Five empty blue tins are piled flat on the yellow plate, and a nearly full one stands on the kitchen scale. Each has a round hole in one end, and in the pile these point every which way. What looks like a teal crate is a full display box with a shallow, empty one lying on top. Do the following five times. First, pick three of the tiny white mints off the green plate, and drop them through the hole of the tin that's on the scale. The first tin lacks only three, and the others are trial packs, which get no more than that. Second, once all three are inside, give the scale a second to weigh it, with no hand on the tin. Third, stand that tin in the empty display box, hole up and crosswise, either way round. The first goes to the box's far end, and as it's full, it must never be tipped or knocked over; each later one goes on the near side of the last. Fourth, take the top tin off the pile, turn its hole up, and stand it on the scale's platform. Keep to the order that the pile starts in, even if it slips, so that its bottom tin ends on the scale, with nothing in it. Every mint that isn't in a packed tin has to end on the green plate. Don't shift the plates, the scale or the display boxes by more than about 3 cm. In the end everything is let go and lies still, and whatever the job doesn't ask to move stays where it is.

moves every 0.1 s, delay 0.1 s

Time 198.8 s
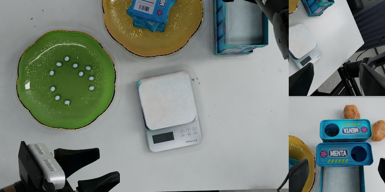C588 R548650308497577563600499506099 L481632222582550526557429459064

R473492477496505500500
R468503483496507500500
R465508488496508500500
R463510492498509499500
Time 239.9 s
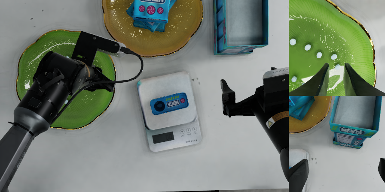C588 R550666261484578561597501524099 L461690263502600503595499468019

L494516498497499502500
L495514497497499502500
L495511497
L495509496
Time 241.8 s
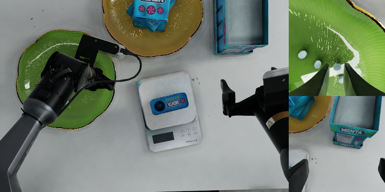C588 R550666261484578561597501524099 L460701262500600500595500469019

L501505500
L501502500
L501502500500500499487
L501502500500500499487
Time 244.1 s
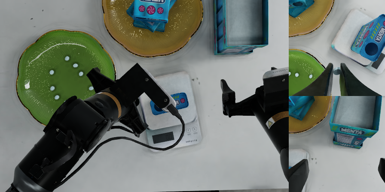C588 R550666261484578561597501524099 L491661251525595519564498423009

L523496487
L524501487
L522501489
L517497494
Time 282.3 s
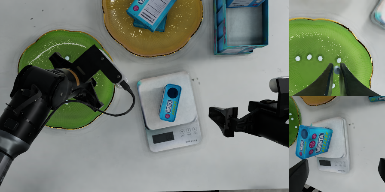C588 R541664244450584523587548514099 L466679260513599510565498424008

R506502503512487496500 L539468489505499495500
R506501503513487496500 L539469489505500495500
R506502503513487496500 L538469489505500495500
R506502503512488496500 L537470490505500495500
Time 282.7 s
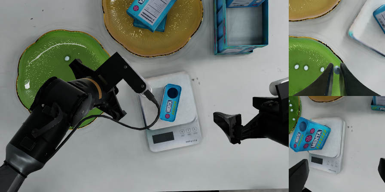C588 R543664244450582526584541535099 L481671256519597513565498424008

R506502503512488496500 L538471490505500495500
R506501503512488496500 L538473489505500495500
R507501503513487496500 L539478489504500496500
R506501503512488496500 L537484489503500496500
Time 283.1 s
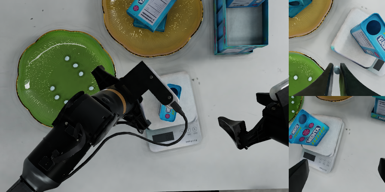C588 R546664245449581528580533549099 L492665253523596518564499423008

R505502502510489496500 L533489491503500497500
R503502501508491497500 L525491493502500498500
R503502501508491498500 L520495496503500498500
R503502501508491498500 L517498498503500498500
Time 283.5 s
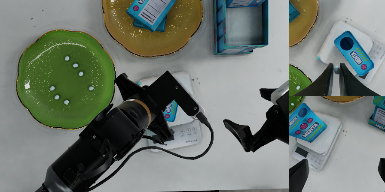C588 R548665245449580531575524561099 L502664250525595519564498423008

R503501501508491498500 L515499499503500498500
R502501500507492498500 L514499500502499498500
R501502500505493499500 L512498501
R502502499507490498500 L508495502
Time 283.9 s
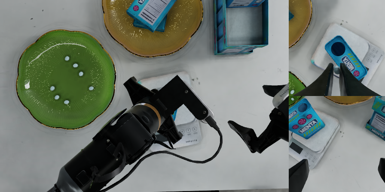C588 R549664246449580533570516570099 L505667249525595519564498423008

R503502499510487497500 L506493503503500498500
R502503499509488498500 L505491503503500498500
R502503499508489498500 L504491503503500498500
R502503499508489498500 L503492503
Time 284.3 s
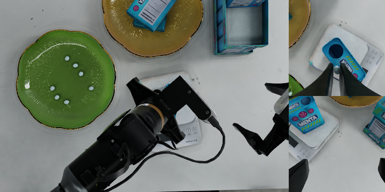C588 R551664246448578534561506579099 L506667249525595519564499423008

R500503499505492499500 L503492503
R498503499502496501500 L503492502
R497504499 L503494501
R497504499 L501495501
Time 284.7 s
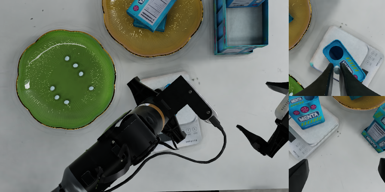C588 R552664246447577535556501583099 L506666249526594521564499423008

R497504499 L500496501
R497503500 L500497500
R498503500 L500498500
R499502500
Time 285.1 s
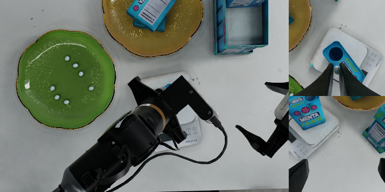C588 R551665246446577535556502583099 L507665249527594521564499423008

hold
hold
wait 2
L504501504
L508502508
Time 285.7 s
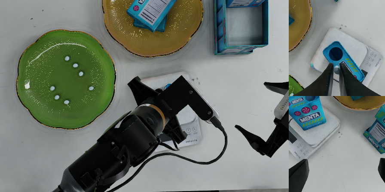C588 R551665246446577534556502583099 L507665250527594522564499423008

L510505510
L509512510
L504513506498500503500
L500511502497500503500
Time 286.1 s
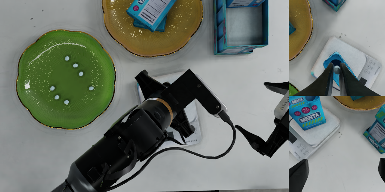C588 R551665246446577534556503583099 L511664253529593523564499423008

L497509499497500503512
L497508499498500503512
L497509499498500503507
L497509499498500503500
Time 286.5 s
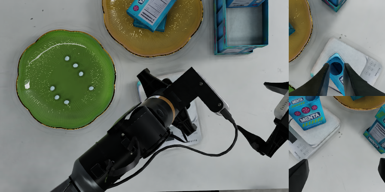C588 R551665246446577534556503583099 L511665253528593523564499423019

L497507499
L498504499
L489496501499499501500
L479488503498498501500
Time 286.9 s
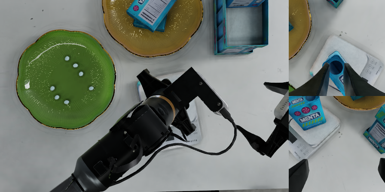C588 R551665246446577534556503583099 L510667253526594521564499423019

L466490505497496503500
L458493505496494504500
L458498502494493504500
L458505501493492504500
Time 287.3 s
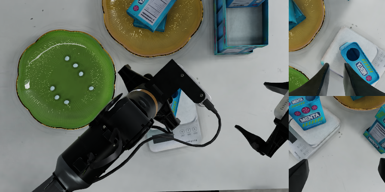C588 R551665246446577534556503583099 L498664255521596520569500428019

L458510500493491504500
L459512500493491504500
L460516500493491505500
L461518500493490505500
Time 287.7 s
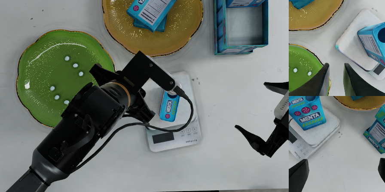C588 R551665246446577534556503583099 L485668256514598514576499435019

L462520500493490504500
L463522500493491504500
L465524500494491504500
L468525501495491504500
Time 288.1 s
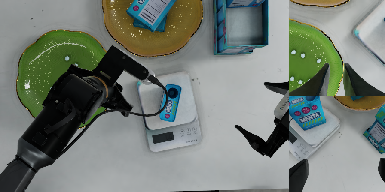C588 R551665246446577534556503583099 L472676256506600507583498444019

L473528501496492503500
L478529502496493503500
L482528502497494502500
L485524502498495502500
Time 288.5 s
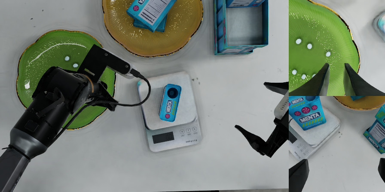C588 R551665246446577534556503583099 L464684256503600502587499450019

L489518501499496501500
L492516501
L494515501
L496514500499499501500
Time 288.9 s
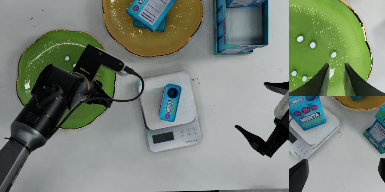C588 R551665246446577534556503583099 L461689256502600501588499453019

L497513500
L497513500
L496512500500499500500
L496512500
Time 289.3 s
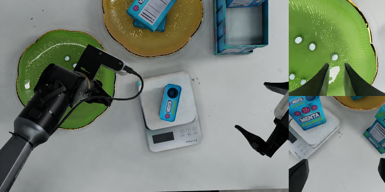C588 R551665246446577534556503583099 L461691256501600500589499454019

L497509499
L498506499
L498504499
L498504499
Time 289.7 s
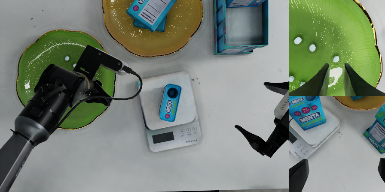C588 R551665246446577534556503583099 L460693256501600500589499454019

L498504499
L499503499
hold
hold
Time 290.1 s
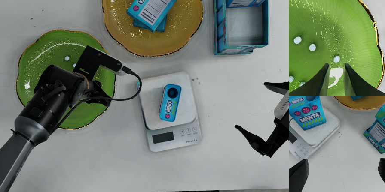C588 R551665246446577534556503583099 L460694256501600500589499454019

hold
hold
L500508501
L500516501
L500520501
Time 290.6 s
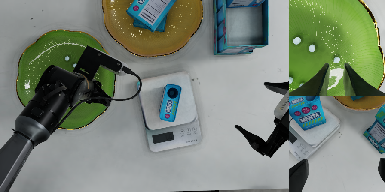C588 R551665246446577534556503583099 L460697256501600500589499454019

L501518501
L501513501
L501509501
L501505500
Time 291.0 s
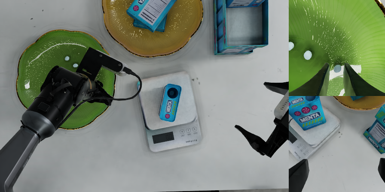C588 R551665246446577534556503583099 L460701256501600500589499454019

L501502500
L501501500500499500488
L501501500500499500488
L501501499500500500495
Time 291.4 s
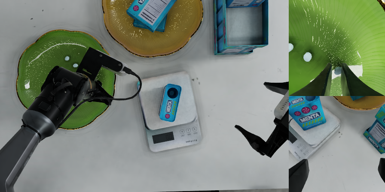C588 R551665246446577534556503583099 L459701256501600500589500454007

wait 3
L501488499
L503476499
L511458498502503498500
L521442498505506496500
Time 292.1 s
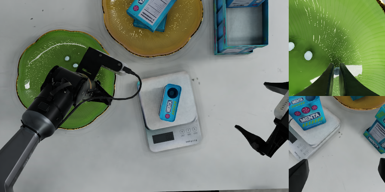C588 R551665246446577534556503583099 L461695256501600501589499454006

L531435498507509494500
L537436496507510493500
L541439494508511493500
L544441492508512492500
